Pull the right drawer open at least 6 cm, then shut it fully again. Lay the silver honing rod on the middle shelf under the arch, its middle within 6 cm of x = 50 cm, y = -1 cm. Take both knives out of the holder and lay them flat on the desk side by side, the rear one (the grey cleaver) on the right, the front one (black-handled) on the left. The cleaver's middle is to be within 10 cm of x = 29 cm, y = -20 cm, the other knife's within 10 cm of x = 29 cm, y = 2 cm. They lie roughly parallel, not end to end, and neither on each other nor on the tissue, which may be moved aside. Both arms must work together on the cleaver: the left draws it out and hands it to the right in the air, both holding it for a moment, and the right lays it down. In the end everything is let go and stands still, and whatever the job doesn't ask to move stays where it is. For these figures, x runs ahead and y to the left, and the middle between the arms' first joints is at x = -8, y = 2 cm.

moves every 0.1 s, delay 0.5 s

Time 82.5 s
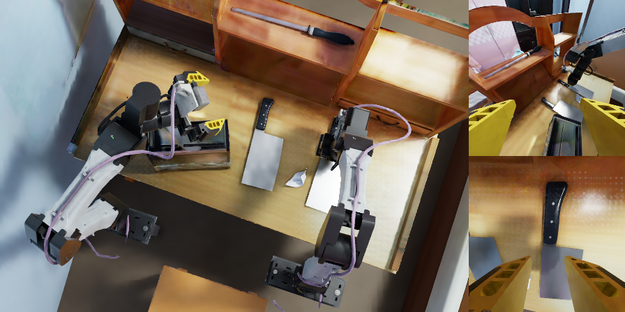C580 R568859320495598521596511474049 L490793336588534533536500407094

R529453471511497490516
R520466484509496492508
R512478497507496494500
R506487509506495496500
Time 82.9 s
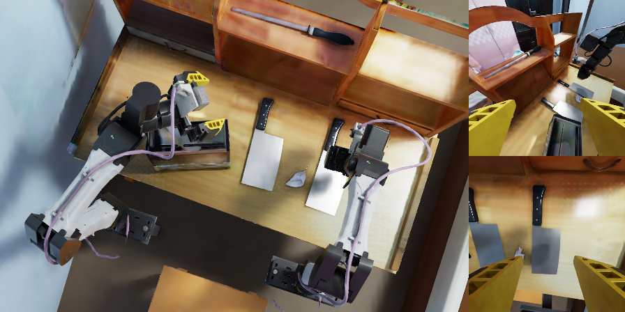C580 R576845307502596527596506473078 L490793336588534533536500407094

R506489514507496497500
R507488516508498497500
R507488517508498496500
R507488516508499496500
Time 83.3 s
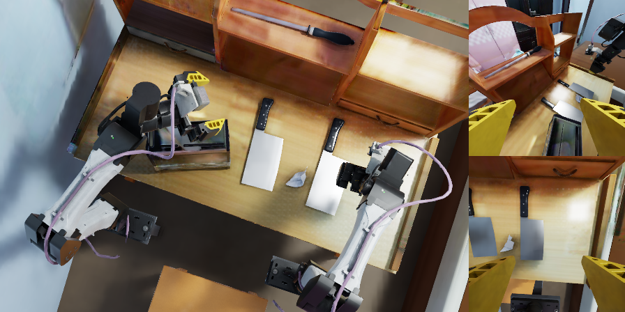C580 R583836296507595530596501472093 L490793336588534533536500407094

R506491513507499497500
R504495509505500498500
R502497505
R501499502
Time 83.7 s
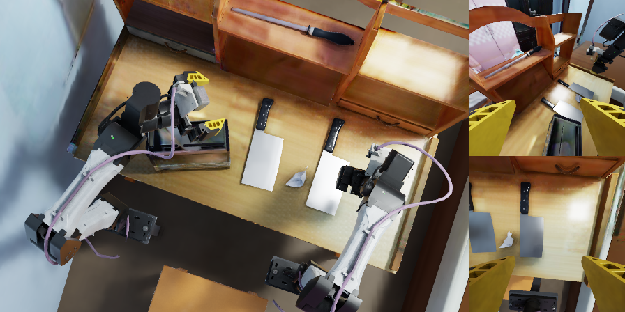C580 R583835296507595530597501475093 L490793336588534533536500407094

hold
hold
hold
hold
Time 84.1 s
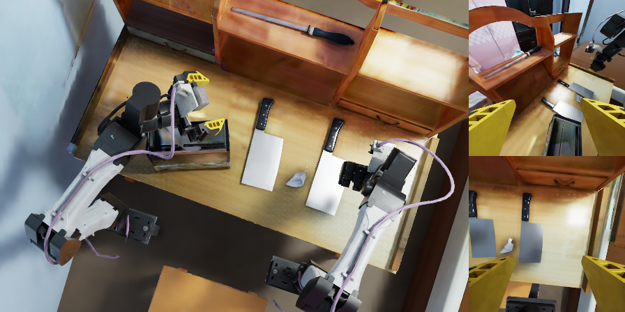C580 R584833299509593536597500476093 L490793336588534533536500407094

hold
hold
hold
hold
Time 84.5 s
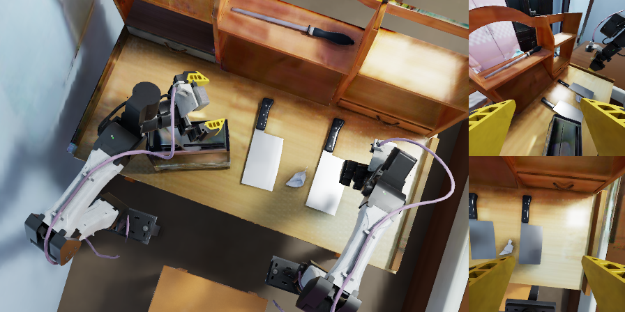C580 R584833300509593536597500476093 L490793336588534533536500407094

hold
hold
hold
hold
